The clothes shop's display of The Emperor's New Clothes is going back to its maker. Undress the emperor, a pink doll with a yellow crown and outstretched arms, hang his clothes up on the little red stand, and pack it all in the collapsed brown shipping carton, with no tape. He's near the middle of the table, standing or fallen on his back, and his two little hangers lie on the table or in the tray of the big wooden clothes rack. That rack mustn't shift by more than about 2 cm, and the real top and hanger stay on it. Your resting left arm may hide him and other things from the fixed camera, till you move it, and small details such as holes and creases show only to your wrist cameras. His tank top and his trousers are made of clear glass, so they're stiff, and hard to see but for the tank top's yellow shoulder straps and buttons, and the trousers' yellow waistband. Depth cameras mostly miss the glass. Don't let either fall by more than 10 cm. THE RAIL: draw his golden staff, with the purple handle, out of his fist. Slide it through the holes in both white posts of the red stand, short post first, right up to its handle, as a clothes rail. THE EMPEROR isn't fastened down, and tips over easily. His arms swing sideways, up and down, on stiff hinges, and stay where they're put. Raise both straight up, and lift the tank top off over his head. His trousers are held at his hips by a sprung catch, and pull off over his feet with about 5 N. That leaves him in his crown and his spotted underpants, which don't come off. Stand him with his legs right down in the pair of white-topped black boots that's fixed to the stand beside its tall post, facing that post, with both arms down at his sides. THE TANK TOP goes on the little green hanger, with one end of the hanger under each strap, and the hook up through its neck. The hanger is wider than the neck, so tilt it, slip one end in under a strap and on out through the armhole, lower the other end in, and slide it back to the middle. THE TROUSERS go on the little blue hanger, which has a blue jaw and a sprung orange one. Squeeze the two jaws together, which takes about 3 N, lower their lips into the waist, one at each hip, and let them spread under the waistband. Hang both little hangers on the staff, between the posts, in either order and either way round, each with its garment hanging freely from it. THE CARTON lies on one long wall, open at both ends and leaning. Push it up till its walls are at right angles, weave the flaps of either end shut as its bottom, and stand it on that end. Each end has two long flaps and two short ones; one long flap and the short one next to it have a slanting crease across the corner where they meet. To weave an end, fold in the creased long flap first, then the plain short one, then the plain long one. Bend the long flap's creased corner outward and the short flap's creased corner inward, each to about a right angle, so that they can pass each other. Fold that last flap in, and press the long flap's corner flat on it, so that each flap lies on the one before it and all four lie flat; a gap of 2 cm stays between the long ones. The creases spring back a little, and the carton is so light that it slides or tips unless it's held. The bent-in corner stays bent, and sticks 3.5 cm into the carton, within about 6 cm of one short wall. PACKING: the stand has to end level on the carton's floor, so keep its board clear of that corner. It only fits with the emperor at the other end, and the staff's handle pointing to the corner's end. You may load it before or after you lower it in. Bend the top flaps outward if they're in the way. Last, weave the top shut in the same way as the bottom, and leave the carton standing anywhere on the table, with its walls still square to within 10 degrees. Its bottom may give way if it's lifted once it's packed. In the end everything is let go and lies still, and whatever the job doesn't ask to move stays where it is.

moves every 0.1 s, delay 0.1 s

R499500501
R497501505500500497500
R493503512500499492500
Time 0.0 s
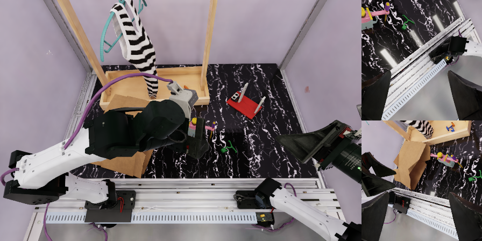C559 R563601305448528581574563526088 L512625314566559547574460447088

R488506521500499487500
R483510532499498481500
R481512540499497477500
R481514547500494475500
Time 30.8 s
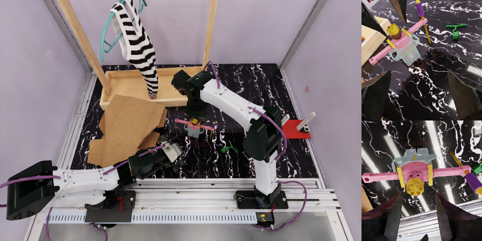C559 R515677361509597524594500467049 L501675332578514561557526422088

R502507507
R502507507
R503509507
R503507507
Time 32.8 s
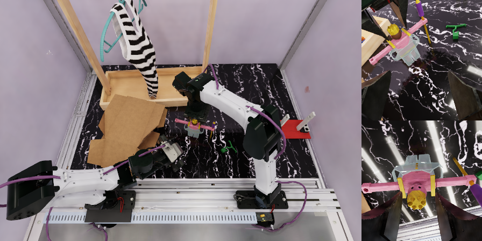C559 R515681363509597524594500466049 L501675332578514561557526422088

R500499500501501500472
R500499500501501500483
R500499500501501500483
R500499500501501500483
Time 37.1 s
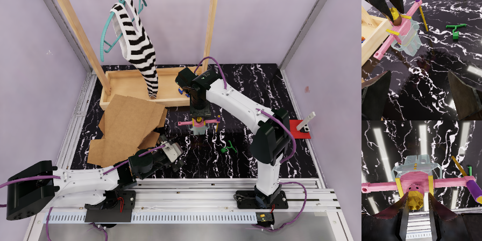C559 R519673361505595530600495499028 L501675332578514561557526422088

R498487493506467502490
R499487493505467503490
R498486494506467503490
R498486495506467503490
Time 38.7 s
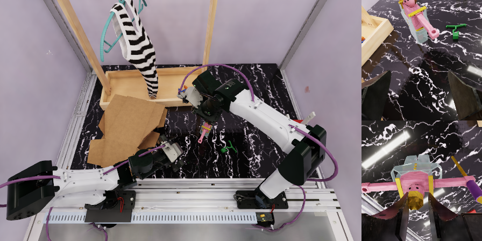C559 R528668354478594527548486587028 L501675332578514561557526422088

R500491500507467505490
R500491499506467505490
R499491499506466504490
R499492498506466504490
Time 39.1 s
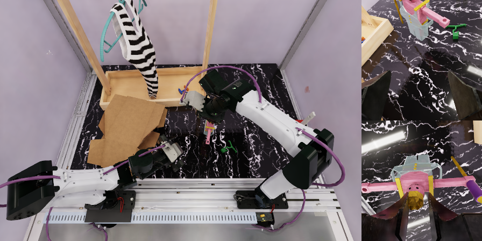C559 R530667354473593524527484595028 L501675332578514561557526422088

R501493496505466503490 L505503505
R502493494505466504490 L509505509501500500500
R502493494505466504490 L517509517502500499500
R501494493505466504490 L524509522503501498500
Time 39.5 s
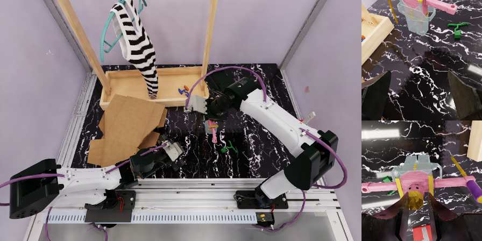C559 R532666355468593518498480598028 L502677333577516562558526423088

R500494493504466504490 L530505525505502495495
R500495493504466504490 L533499526506502493495
R500494493503468504490 L532495523507503492494
R498493493503472504490 L529492520507503492500
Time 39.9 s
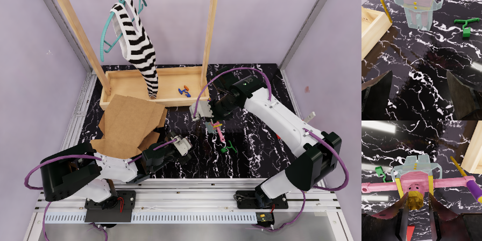C559 R535665355466593511472478593028 L508685341575518563558527423083

R495492494503476505490 L524492517507503493500
R493492495503481506490 L520494514506503494500
R491491497503486507490 L517496511505503496500
R491491498502489508490 L514497508504503497500
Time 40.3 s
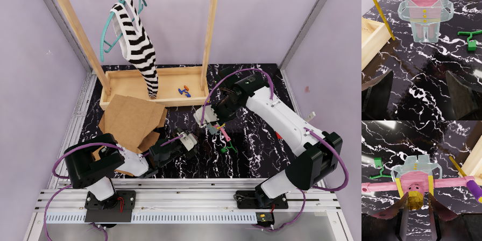C559 R537666354467594506455479587028 L515685347576512563559528424081

R490491498502491508490 L512498506503502497500
R491491498502492508490 L510500505502502498500
R490490498502493508490 L508502504
R490490498501494508490 L507502504
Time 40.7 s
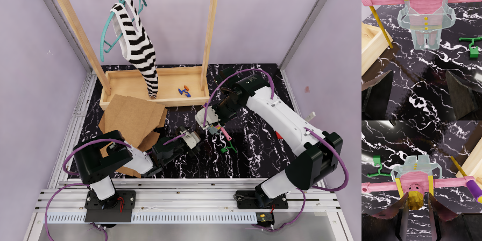C559 R537666354467594505451478584028 L518685350577509563559528424081

R490491498501495508490 L508502505
R490490498501496508490 L507502504
R490491499501496508490 L505503502
R490491499501496508490 L503502500
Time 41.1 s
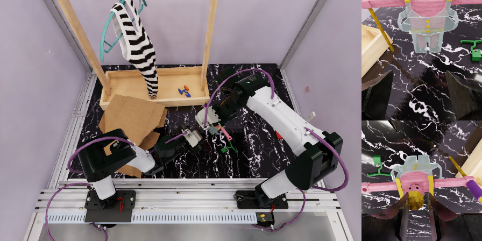C559 R537666354466594504450478584028 L519685351577508563559528424081

R490491499501496508490 L502502499
R490491499501496508490 L502502499
R490491499501496508490 L502502499
R490491499502497507490 L502502499
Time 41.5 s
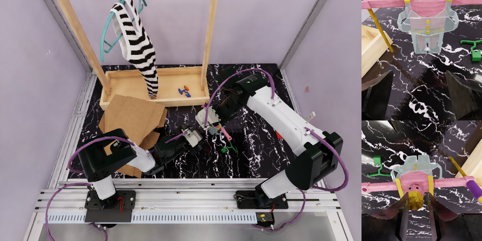C559 R537666354465594504449478583028 L519685351577508563559528424081

R492492499502498506490 L502502499
R494493500502498504490 L502502499
R495494500502499503490 L501502499
R496495501502499503490 L501502499
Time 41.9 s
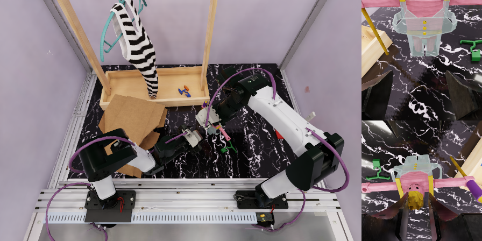C559 R536665353462593503449477582028 L520685351577508563559528424081

R496496501502499503490 L501502500
R496496501
R497496501
R497496501
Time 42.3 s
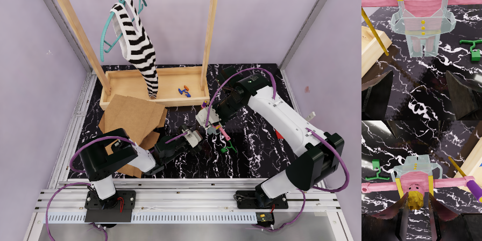C559 R536664353462592503448476582028 L520686351578508563558528424081

R497496501
R497496501
R497496501
R497496501
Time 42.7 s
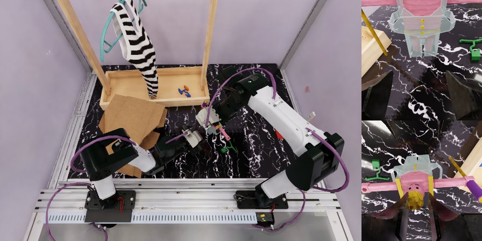C559 R536664353462592502448476582028 L520686351578508562558529424081

R497497501
R498498501
R498499501
hold
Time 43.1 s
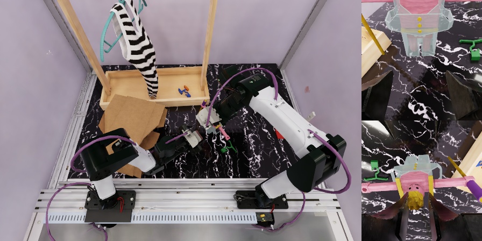C559 R535663353460592504448474582028 L520686351578508562558529424081

R499502501
R499502501
R499502501
R499502501
R499502501
R499502501 L506500504
R500502500 L511499508501500500500
R500502500 L518499513
R500502499 L519501513
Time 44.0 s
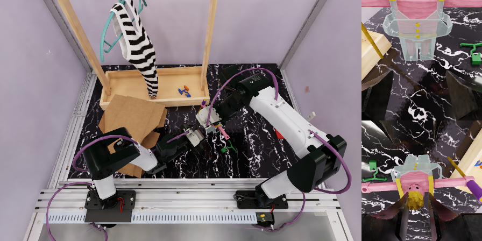C559 R535663353459591504448473581028 L522685352578507562558529424081

R500502499 L515504510
R500503499 L512507508498499502500
R500503499 L509509506498499503500
R500503499 L508509506498499504500
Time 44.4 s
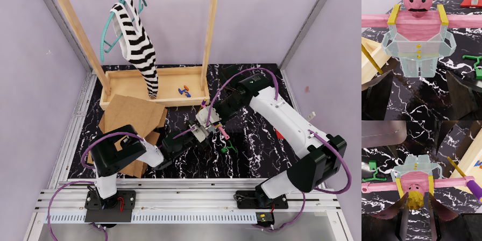C559 R535663354459591505448473581028 L528683357578503562559529425081

R501503499 L506509506498499504500
R501503498 L505509505498499504500
R501503498 L503510503497499504500
R501503498 L502510503497499504500
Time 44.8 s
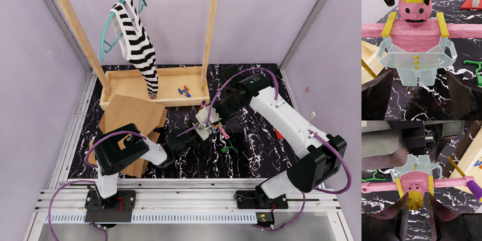C559 R535663354459591505448473581028 L531683359578503562559529425081

R501503498 L503509504497499503500
R501503498 L503509504498499503500
R501503498 L501510503498499503500
R501503499 L499510501497499503500
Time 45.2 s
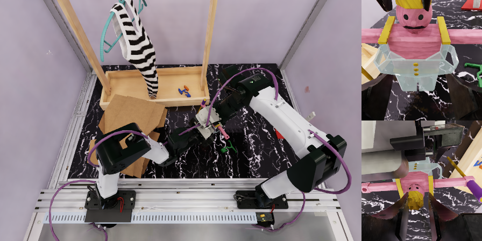C559 R535663354459591505448473581028 L533683360578503563559529425081

R501502499 L498509500498499503500
L498508500498499503500
L498507500498499503500
L498507500498499503500
L498507500498499503500
L498507500498499503500
L498507500498499503500
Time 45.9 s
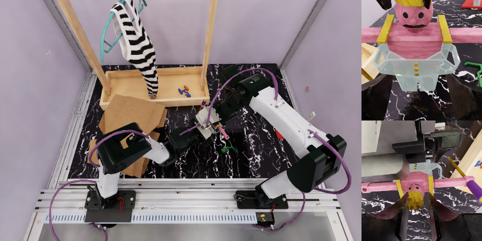C559 R535663354459591504448473581028 L533684360578504563559529425081

L498506501498499502500
L498504501
L498503501
L499503500
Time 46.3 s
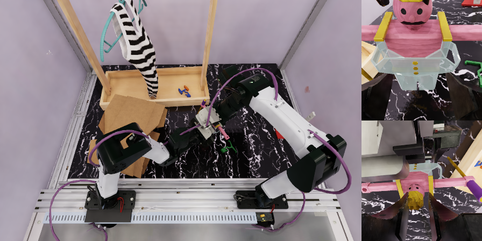C559 R535663354459591504448473581028 L533685360578506563559529424081

L499503500
L499503500
L499503500
L499503500
L499503500
L499502500
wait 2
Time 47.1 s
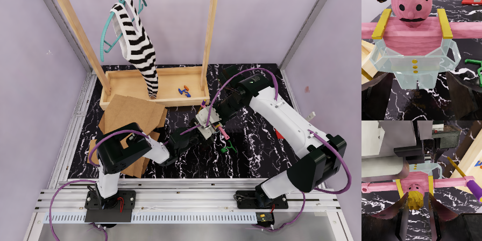C559 R535663354459591504448473581028 L532685360578507563558529424081

L500502502
L500503505
L501503505500499500460
L500503504500499500460
L500503501500500500460
L499501500500500500460
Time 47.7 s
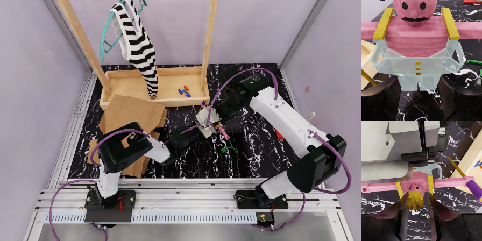C559 R535663354459591504448473581028 L533686361578507563559529424054

L499502500500500500460
L499502500500500500460
hold
hold
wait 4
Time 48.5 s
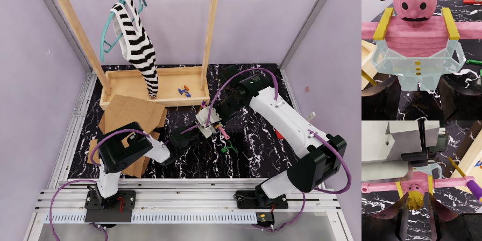C559 R535663354459591504448473581028 L533686361578507563559529424054

hold
hold
hold
R500501499499500499519
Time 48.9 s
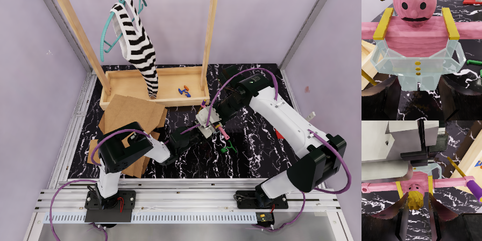C559 R535663354459591504448473581028 L533686361578506563559529424054

R500500499500500499519
R500500499500500499517
L500495499
L502490499
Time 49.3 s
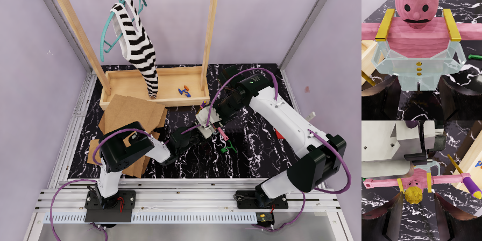C559 R535663353459591504448473581046 L532689362577510563558530424054

L502489499502500497490
L502489499502500497490
R503494500 L502489499502500497490
R506487499 L502489499502501497490
R509477499500501500500 L502489499502501497490
R510470499 L502489498502501497490
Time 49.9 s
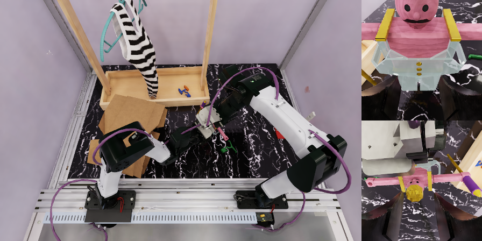C559 R535661353460591504448474581046 L532689362577510563558530424054

R509469502498507504500 L502489499502500497490
R505471503495512507500 L502489499502500497490
R500479504492517510500 L502489499502500497490
R495483505490520513500 L502489499502500497490
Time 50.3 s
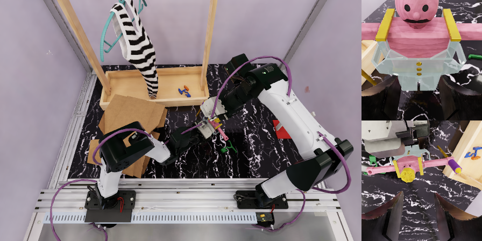C559 R537651355456590508454470584046 L532689362577510563558530424054

R493487506490522514500 L502489499502500497490
R491488508490523515500 L502490499502500497490
R490489511492524516500 L502490499502500497490
R488489515493524517500 L502489499502500497490
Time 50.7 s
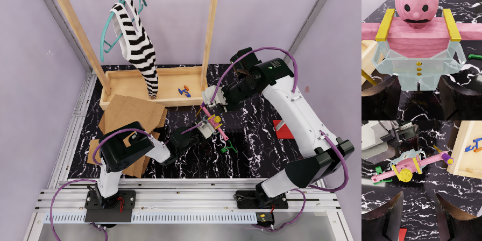C559 R537647356449586509474474593046 L532689362577510563558530424054

R487490518494524518496 L502489499502500497490
R487492517495524518500 L502489499502500497490
R487496516495524518500 L502489499502500497490
R488497515495524518500 L502489499502500497490
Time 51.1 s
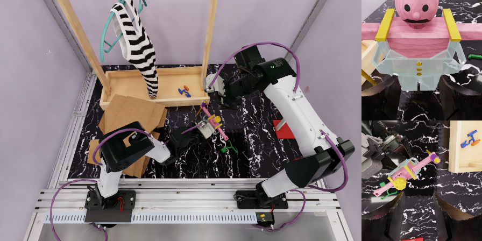C559 R534646359441579515498480598042 L532689362577510563558530424054

R489495516497524519500 L502490499501501497490
R489494518498524519500 L502490499501501497490
R490496518499522517500 L502490499
R490496517500519516500 L502490498
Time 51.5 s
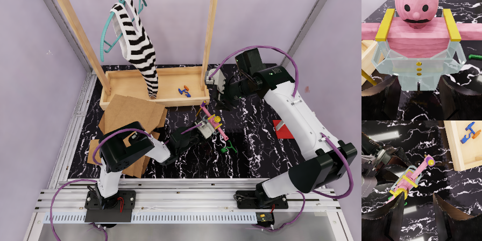C559 R533648361437574522519487597042 L532689362577510563558530424054

R491496516501517514500 L502490499
R493494513502512511500 L502490499
R494493513503511510500 L502491498
R495494513503510509500 L502491498
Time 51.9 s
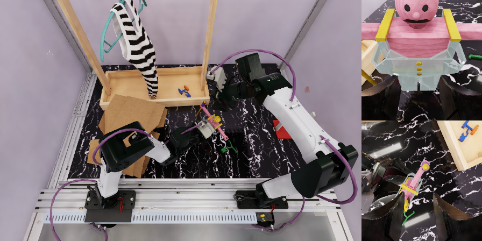C559 R531651364434569530536495593042 L532689362577510563558530424054

R496496511503509508500 L502490499
R497495510503508507500 L502490499
R498494510504507506500 L502491499
R499493509505506505500 L502491499
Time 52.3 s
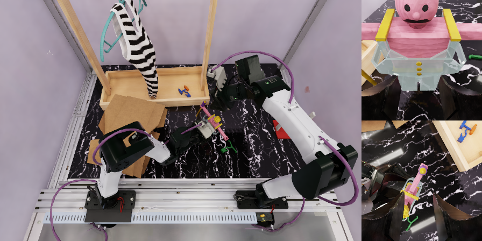C559 R529652365433566532542498591042 L532689362577510563558530424054

R500492508505504504500 L502491498
R500492508505503503500 L502491499
R500492508505503503500 L502491499
R501492507505503503500 L502491498
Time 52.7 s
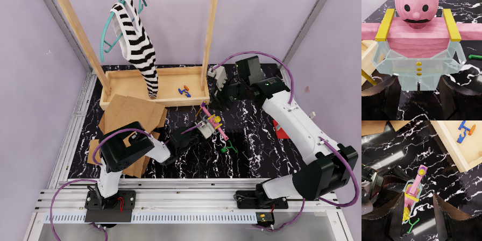C559 R529652365432565534544499590042 L532689362577510563558530424054

R501492507505503502500 L502491499
R501493507505503502500 L502491499
R501493507505502502500 L502491498
R501493507505502502500 L502491498
R501493507505502502500 L502491499
R501493507505502502500 L502491499
R501493507505502502500 L502491498
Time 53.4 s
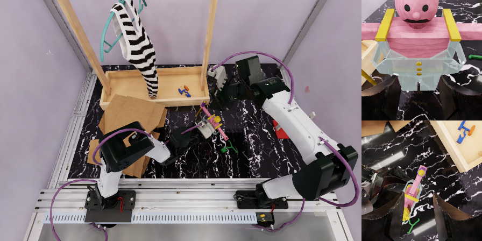C559 R529652365432565534544499590042 L532689362577510563558530424054

R501494506504502502500 L502491499
R501495504503502501500 L502491499
R500497502 L502491499
L502491499
